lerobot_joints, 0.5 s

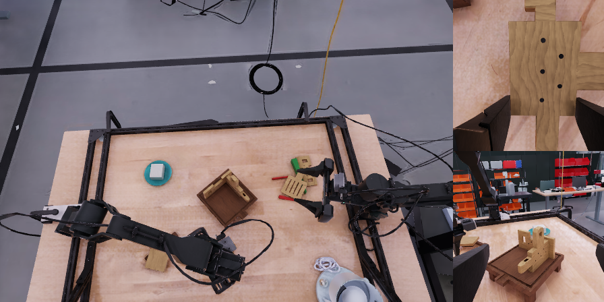R joints -2 8 0 7 12 3, 44 -222 190, 24 97 -1, 97 -24 -5, 84. L joints -19 127 100 -59 -5 -48, -130 40 55, 7 -11 -99, -87 -49 0, 50. Camera -231 -5 996, 44 -1 -90, -6 -100 -1
{"right_j1.pos": -1.6, "right_j2.pos": 8.3, "right_j3.pos": 0.0, "right_j4.pos": 7.1, "right_j5.pos": 12.3, "right_j6.pos": 3.5, "right_grip.pos": 99, "left_j1.pos": -18.6, "left_j2.pos": 126.9, "left_j3.pos": 100.4, "left_j4.pos": -58.6, "left_j5.pos": -5.2, "left_j6.pos": -48.0, "left_grip.pos": 59}

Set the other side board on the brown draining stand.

{"right_j1.pos": -4.0, "right_j2.pos": 19.6, "right_j3.pos": 9.2, "right_j4.pos": 6.5, "right_j5.pos": 6.2, "right_j6.pos": 26.6, "right_grip.pos": 85, "left_j1.pos": -18.0, "left_j2.pos": 112.8, "left_j3.pos": 84.0, "left_j4.pos": -43.3, "left_j5.pos": -15.9, "left_j6.pos": -53.5, "left_grip.pos": 45}
